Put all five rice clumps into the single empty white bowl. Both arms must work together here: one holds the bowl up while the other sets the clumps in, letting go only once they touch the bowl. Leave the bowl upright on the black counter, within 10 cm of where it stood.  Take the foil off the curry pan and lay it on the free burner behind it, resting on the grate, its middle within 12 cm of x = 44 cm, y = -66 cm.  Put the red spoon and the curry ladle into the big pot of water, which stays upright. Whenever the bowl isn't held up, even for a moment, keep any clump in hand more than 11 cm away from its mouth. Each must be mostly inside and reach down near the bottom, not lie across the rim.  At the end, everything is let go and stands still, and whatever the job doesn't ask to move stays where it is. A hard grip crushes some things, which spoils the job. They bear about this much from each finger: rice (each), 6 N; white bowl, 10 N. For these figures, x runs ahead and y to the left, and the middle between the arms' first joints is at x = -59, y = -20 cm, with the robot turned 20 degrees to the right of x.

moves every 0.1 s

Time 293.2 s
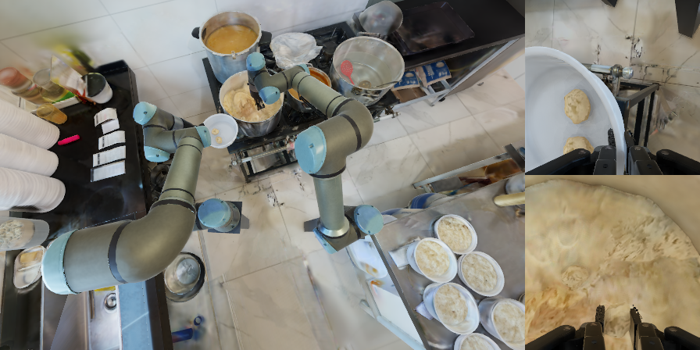C574 R487721409499600507537507408026 L428707355538591518417542463008

R443431440
R450432433497500500500
R456432427497500500500
R451417409497500500500
R472445438498500500500
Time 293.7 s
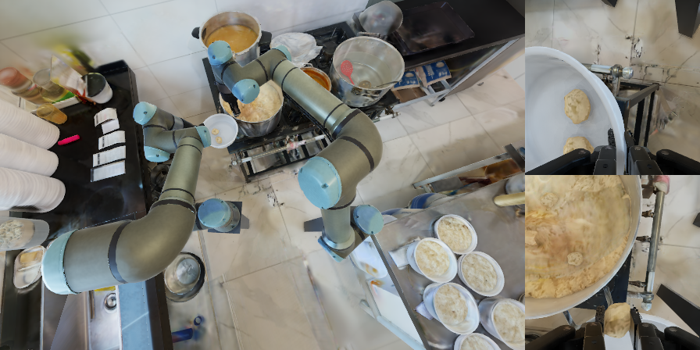C574 R466690378499600502538503407026 L428707355538591518417542463008

R488475471
R496493493
hold
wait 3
R491516493
R475551475498500500500
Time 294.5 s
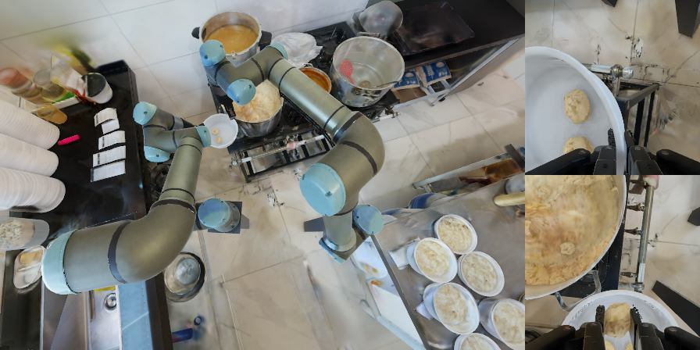C574 R461687369499600502538502407026 L428707355538591518417542463008

R462584456496500500500
R467580455496500500500
R483545474
R496514492
R500502500
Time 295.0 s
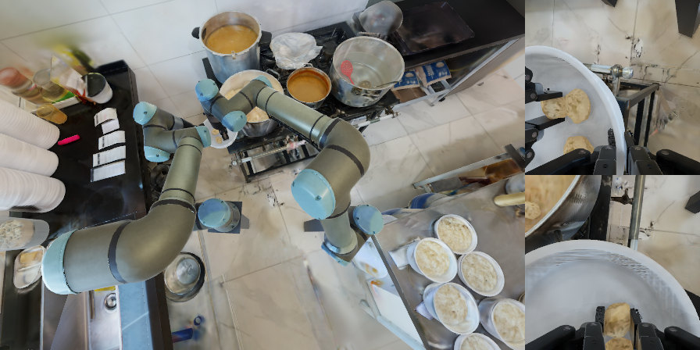C574 R451709357499600498538499407026 L428707355538591518417542463008

R500502500
hold
hold
hold
hold
R500500500500500500518
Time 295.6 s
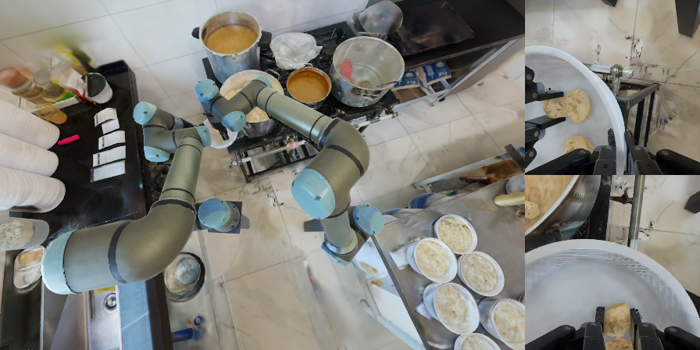C574 R451709357499600498538499407026 L428707355538591518417542463008

R500500500500500500518
R500500500500500500517
hold
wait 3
R499493502
R496477509500499500500
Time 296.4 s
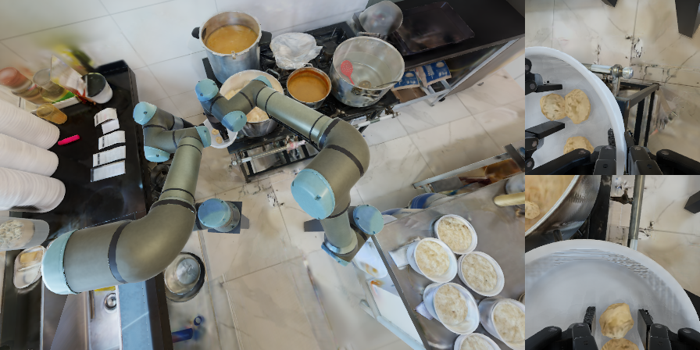C574 R451709357499600498538498407044 L428707355538591518417542463008

R494452517500497500500
R494430523500496501500
R497415522500496501500
R503408518500497501500
R508410511500496500500
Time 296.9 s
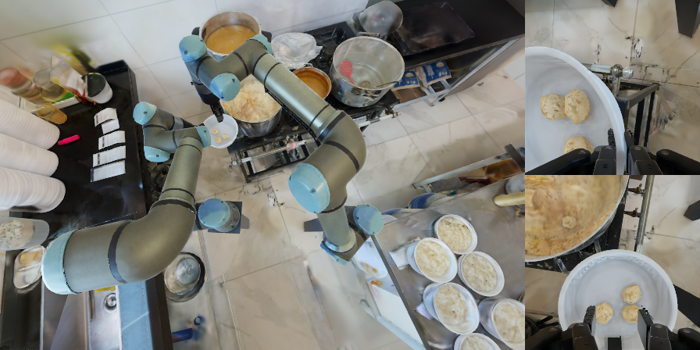C574 R450675366499600498543499410044 L428707355538591518417542463008

R513419505499496500500
R513436501499497500500
R511458499
R505481499
R502495499
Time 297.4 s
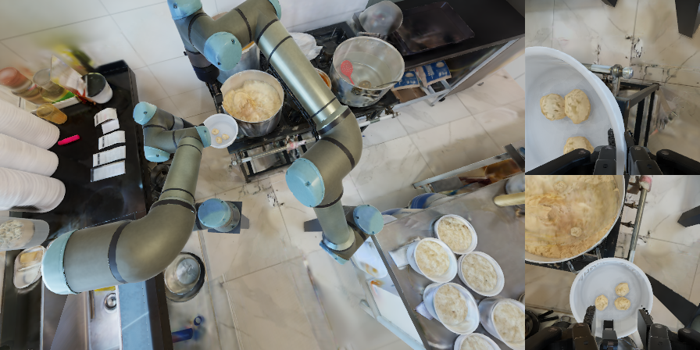C574 R455653367499600497545498411044 L428707355538591518417542463008

hold
hold
hold
R500498500
hold
R499507506500498500500
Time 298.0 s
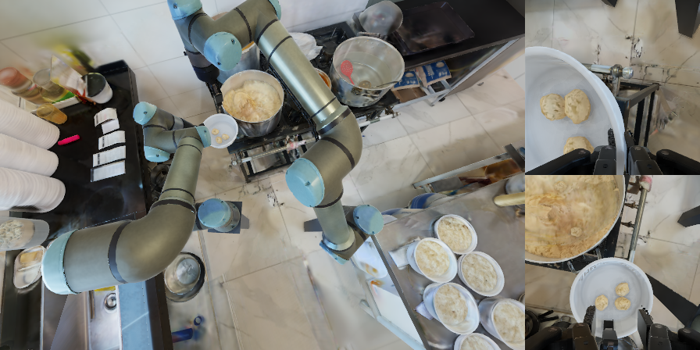C574 R455653367499600497546498411044 L428707355538591518417542463008

R498530521500495500500
R498563542500491501500
R502595557499488501500
R509616564498485502500
R517626561498484501500
